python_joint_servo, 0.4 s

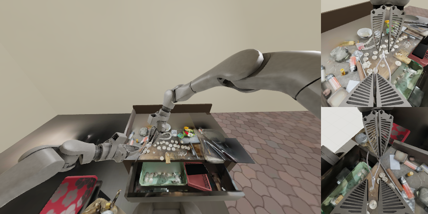R joints 56 -4 -144 -70 69 14 53, 444 98 123, -30 40 -87, 80 60 0, 26. L joints 93 60 -26 -140 -44 46 -23, 400 187 111, 49 -51 -71, -73 -69 0, 3. Base. Camera 51 32 661, 84 0 -55, -1 -100 -2
right.servo_j([0.985, -0.077, -2.510, -1.226, 1.205, 0.245, 0.930])
right.gripper.move(0.026)
left.servo_j([1.626, 1.043, -0.448, -2.436, -0.768, 0.804, -0.393])
left.gripper.move(0.003)
base.move(0.000, 0.000, 0.000)

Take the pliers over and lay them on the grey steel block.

right.servo_j([0.952, -0.055, -2.510, -1.211, 1.199, 0.240, 0.906])
right.gripper.move(0.025)
left.gripper.move(0.000)
